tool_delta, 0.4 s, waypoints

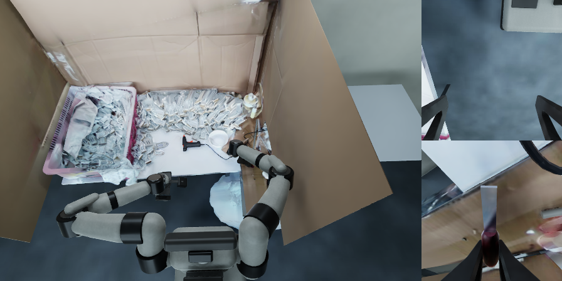R 184 1172 535, 25 96 -14, 47 0 88, 15. L -240 1101 367, -2 100 -4, 6 -4 -100, 89. Camera 1228, -2 86 51, 100 2 0

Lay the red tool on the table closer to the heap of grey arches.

R621456467487499457485
